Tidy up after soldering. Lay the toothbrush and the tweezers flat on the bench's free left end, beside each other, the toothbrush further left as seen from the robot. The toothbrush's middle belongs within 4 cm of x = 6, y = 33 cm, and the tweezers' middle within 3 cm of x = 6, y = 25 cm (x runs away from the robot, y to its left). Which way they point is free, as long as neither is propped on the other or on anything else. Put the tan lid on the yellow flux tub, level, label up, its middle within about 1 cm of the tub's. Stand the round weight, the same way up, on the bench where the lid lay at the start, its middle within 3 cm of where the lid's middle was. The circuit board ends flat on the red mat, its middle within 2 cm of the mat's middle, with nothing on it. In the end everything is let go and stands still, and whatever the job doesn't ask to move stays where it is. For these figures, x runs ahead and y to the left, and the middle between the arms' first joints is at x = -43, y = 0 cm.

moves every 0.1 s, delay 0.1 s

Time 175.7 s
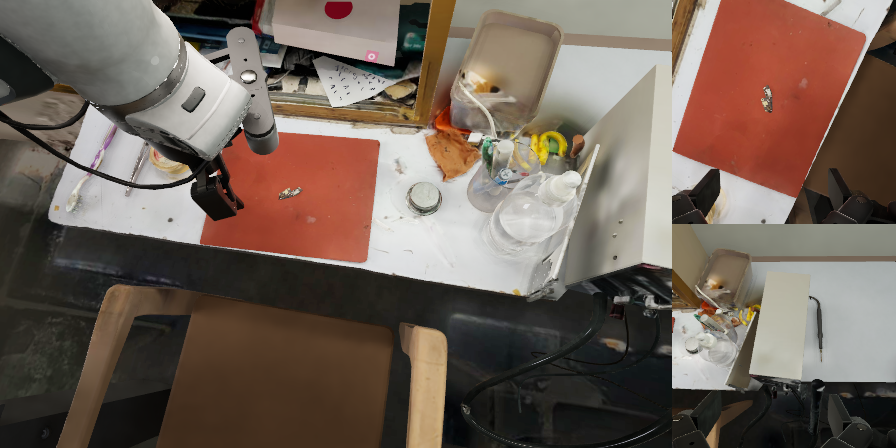C572 R577555255508588547598502481089e539507109 L449614300500600500524500403089e335515277

hold
hold
hold
hold
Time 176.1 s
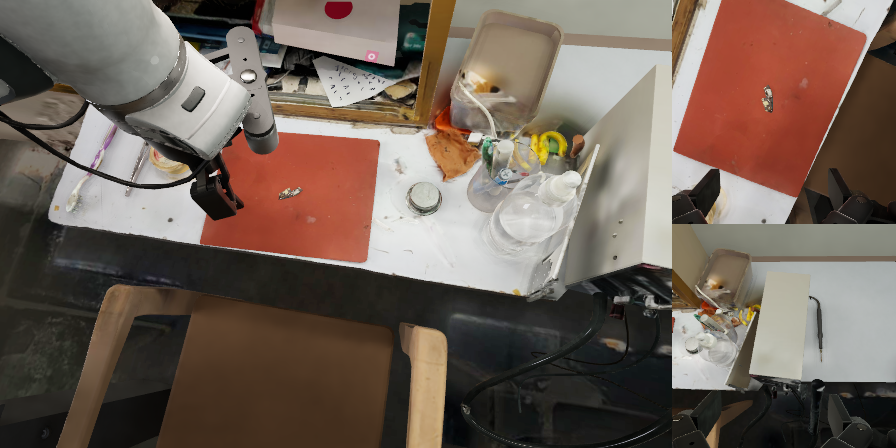C572 R577555255508588547598502481089e539507109 L449614300500600500524500403089e335515277

hold
hold
hold
hold
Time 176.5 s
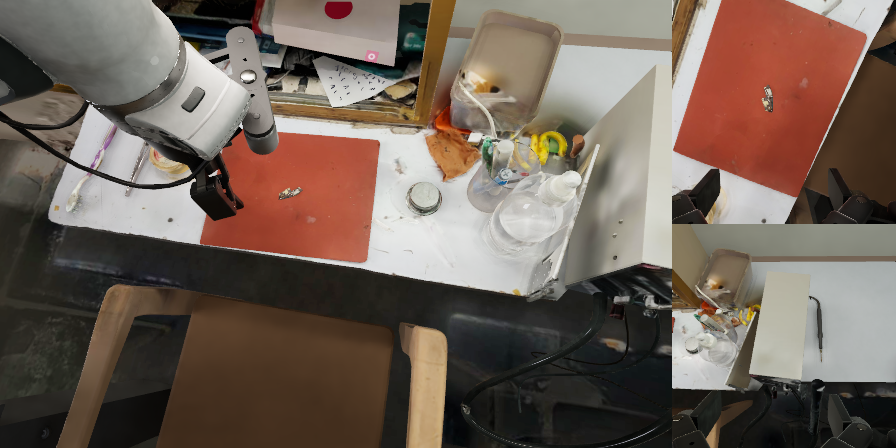C572 R577555255508588547598502481089e539507109 L449614300500600500524500403089e335515277

done
